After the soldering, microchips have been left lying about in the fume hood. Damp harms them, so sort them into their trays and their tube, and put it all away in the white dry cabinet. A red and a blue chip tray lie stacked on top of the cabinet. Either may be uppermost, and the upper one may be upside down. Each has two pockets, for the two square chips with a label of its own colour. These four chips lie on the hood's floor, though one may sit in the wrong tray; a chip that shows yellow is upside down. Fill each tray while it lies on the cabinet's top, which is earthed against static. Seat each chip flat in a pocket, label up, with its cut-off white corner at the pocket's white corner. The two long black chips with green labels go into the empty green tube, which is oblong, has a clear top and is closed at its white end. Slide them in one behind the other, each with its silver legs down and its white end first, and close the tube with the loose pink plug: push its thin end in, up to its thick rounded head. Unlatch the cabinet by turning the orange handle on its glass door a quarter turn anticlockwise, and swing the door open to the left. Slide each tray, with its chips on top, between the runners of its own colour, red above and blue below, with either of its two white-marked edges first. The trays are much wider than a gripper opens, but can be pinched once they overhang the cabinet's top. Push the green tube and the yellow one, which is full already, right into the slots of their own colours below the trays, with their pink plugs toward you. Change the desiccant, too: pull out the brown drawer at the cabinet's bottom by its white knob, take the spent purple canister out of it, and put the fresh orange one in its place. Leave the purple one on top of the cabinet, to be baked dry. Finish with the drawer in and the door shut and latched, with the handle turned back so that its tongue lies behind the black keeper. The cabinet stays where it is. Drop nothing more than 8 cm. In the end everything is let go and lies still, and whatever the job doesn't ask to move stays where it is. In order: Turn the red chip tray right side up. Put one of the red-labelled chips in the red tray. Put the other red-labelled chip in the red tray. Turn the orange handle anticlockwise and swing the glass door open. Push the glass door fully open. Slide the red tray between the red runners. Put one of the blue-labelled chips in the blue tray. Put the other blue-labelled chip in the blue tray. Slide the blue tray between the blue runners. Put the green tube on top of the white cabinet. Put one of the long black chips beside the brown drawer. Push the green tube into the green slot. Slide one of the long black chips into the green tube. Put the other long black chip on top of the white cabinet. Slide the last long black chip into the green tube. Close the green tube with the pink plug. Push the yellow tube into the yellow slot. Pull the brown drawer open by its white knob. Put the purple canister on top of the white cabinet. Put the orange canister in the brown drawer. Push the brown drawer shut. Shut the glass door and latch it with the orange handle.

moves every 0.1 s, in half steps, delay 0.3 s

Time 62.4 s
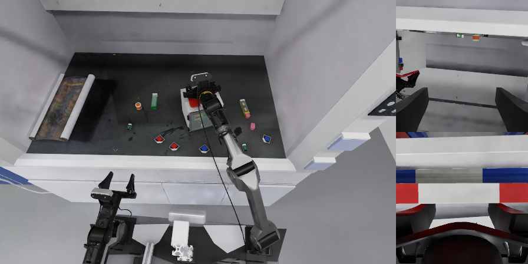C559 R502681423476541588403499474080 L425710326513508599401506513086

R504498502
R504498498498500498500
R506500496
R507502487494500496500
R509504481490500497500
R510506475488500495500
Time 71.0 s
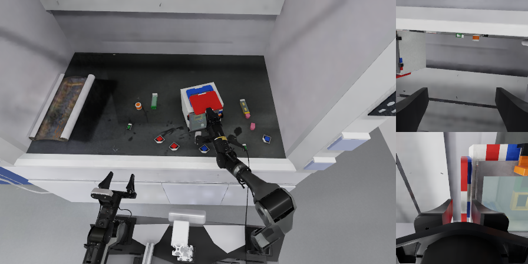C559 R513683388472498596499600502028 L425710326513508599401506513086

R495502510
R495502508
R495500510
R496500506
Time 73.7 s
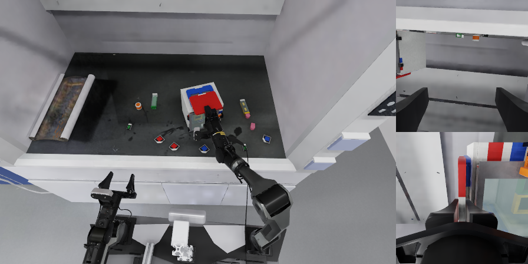C559 R511683392471502596501600498009 L425710326513508599401506513086

R506406500508500503492
R506426500508500503492
R506452502500498526492
R504468502491498547492
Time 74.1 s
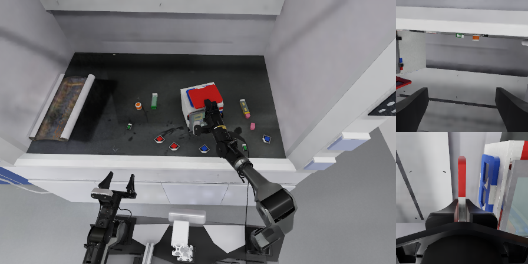C559 R511669391470501595501600499009 L425710326513508599401506513086

R504474502480496586492
R504474502471494612492
R504472502467494631492
R504472502465494637492
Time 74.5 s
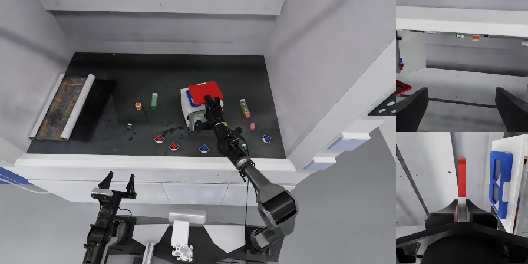C559 R511667392469501595481598493009 L425710326513508599401506513086

R504472500465494637492
R504472500463494639492
R504472500463494639492
R502472500465492639492
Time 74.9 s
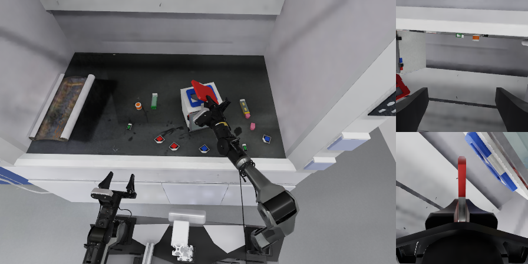C559 R511667392469501595423558474009 L425710326513508599401506513086

R502472500465492639492
R502472500465492637492
R504472502465494635492
R504472502467494633492
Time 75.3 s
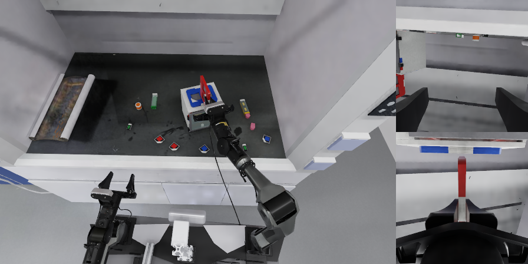C559 R511667392469501595407481470009 L425710326513508599401506513086

R504472502467494633492
R504472502465494635492
R504472502473494612492
R502472500480496592492
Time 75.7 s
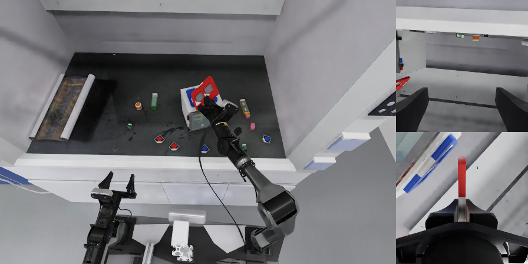C559 R511667392469501595446417484009 L425710326513508599401506513086

R502472500492498553492
R502472500500500524492
R502482502507500508492
R502490502508500501492
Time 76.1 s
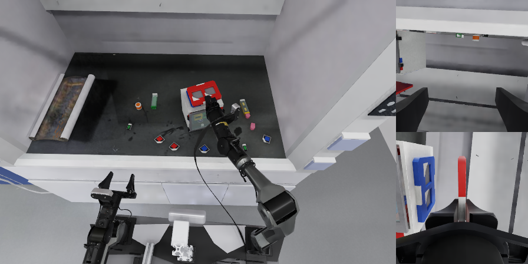C559 R511667392469501595499400501009 L425710326513508599401506513086

R502508502508502499492
R502524504508502497492
R502522504508502497492
R498524504508500497492
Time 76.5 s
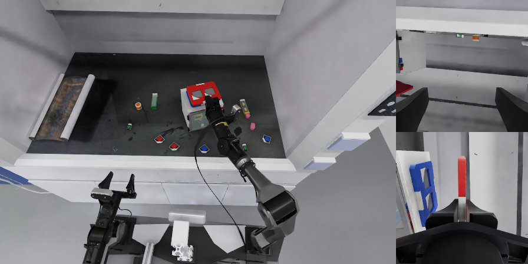C559 R511668391469500595503400501009 L425710326513508599401506513086

R498522506508500495492
R498520506508502495492
R498516506508502495492
R498512506508502497492
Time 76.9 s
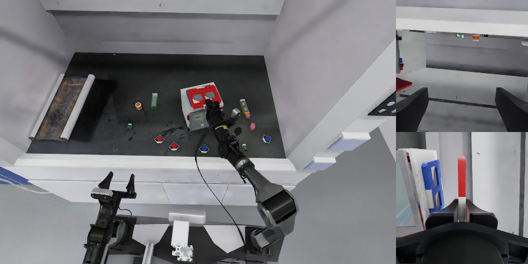C559 R511673391469500595503400501009 L425710326513508599401506513086

R496506506508500497492
R496504506508500497492
R496506504508500497492
R498508504508500497492
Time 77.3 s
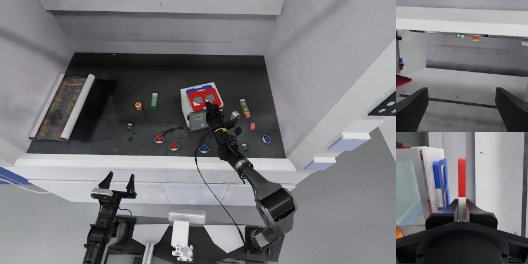C559 R512677391469500595503400501009 L425710326513508599401506513086

R498502504508502497492
R498498506508502497492
R498492506508502497492
R498492504508500497492
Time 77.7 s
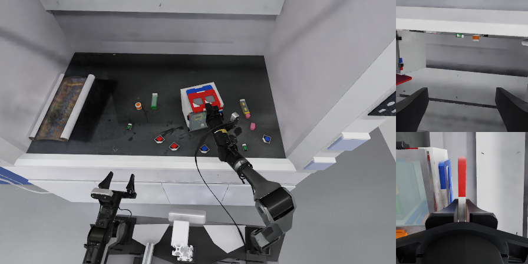C559 R512679391469500595503400501009 L425710326513508599401506513086

R496492504508500495492
R498492504508502497492
R498492504506502498492
R498492502
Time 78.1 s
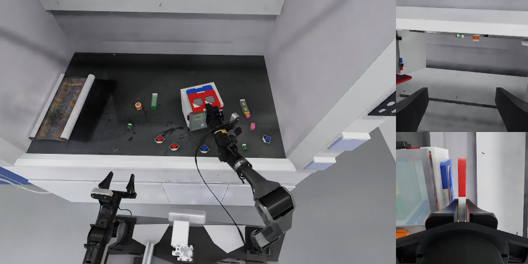C559 R512679391469500595503400501009 L425710326513508599401506513086

R498494500
R498494500
R498494502
R500494502
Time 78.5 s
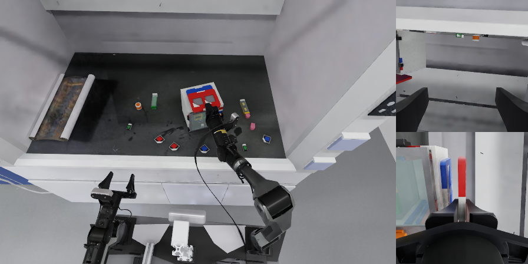C559 R511679392469498595501400499009 L425710326513508599401506513086

R500496500
hold
hold
hold
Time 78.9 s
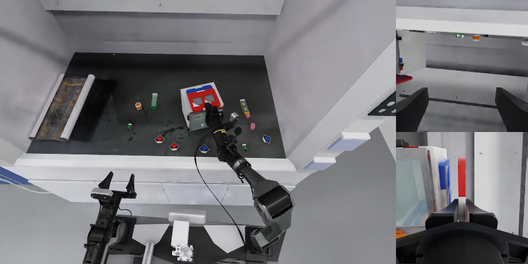C559 R511679392470498595501400498009 L425710326513508599401506513086

R500506502498502500492
R500514502498504498492
R500518506498508498492
R501520508498510498492
R503520508498510500492
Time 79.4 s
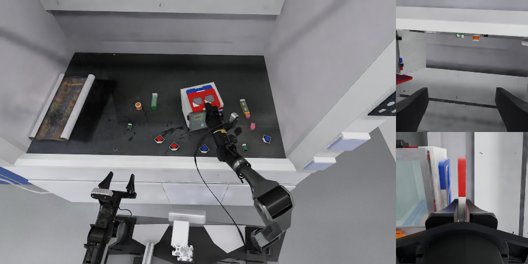C559 R511679392470498596501400499009 L425710326513508599401506513086

R502516506498510500492
R502512506500508500492
R502512506500508498492
R502508504
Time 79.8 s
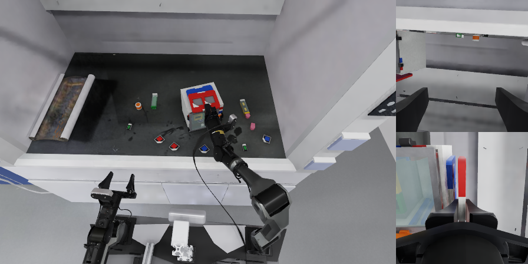C559 R511682393476499597501400500009 L425710326513508599401506513086

R500506500
R498502500
R496502498
R496502498
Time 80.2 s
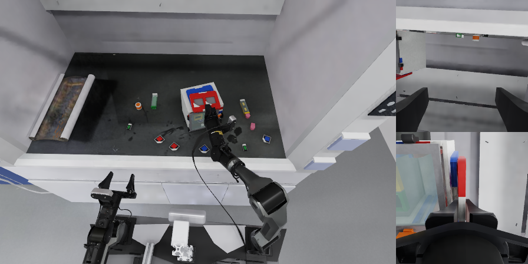C559 R512684394480499598501400500009 L425710326513508599401506513086

R496502500
R496502500
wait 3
R498500500500498498515
R498502500500498498515
R498502500500500500511
R500506500
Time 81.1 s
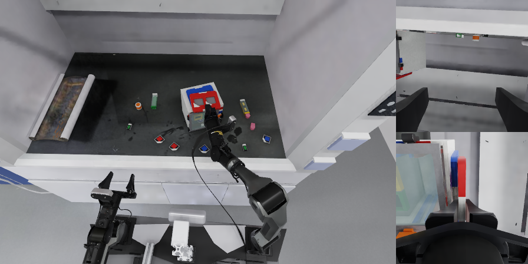C559 R512683393480499598501400499011 L425710326513508599401506513086

R502506500
R502506500
R503510490496500500500
R507514480
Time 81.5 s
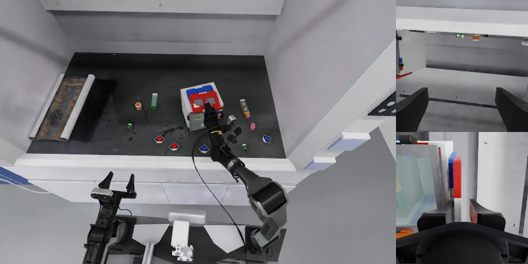C559 R512683393479498598500400498022 L425710326513508599401506513086

R511516459496498498500
R516516441496498496500
R508510441499494488500
R501504450505490480500
R487510463506484468500
R478516469507480461500
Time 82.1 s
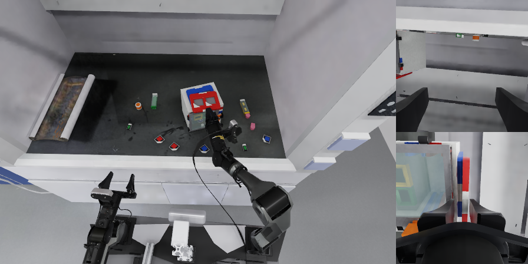C559 R513685386478501597498400501022 L425710326513508599401506513086

R472522474507478457500
R470530478505478456500
R471532480505480456506
R469534480505480458506
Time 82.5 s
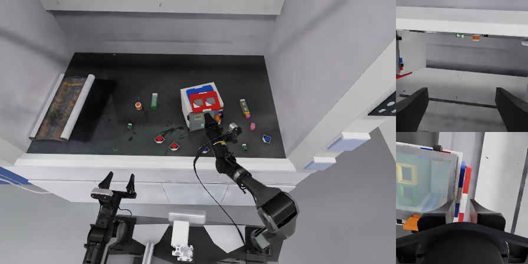C559 R510686381468501595480402495022 L425710326513508599401506513086

R469536480507478459524
R469538480507478459521
R469542482507478459515
R471546484505480460506
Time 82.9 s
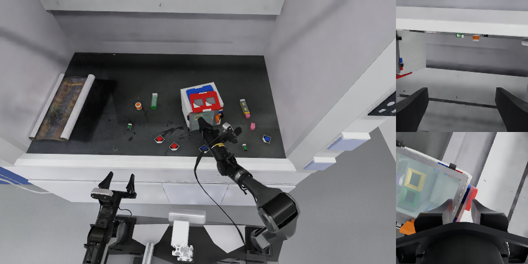C559 R504689377456506590459410486039 L425710326513508599401506513086

R471550484503480460500
R473554486503480460500
R473556486503480460500
R473552488505480462500
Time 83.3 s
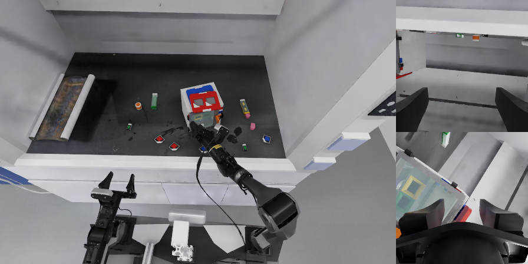C559 R498693374445511583443422473053 L425710326513508599401506513086

R475550488508480463500
R477546488508480463500
R479544487508480463500
R481546487508482463500
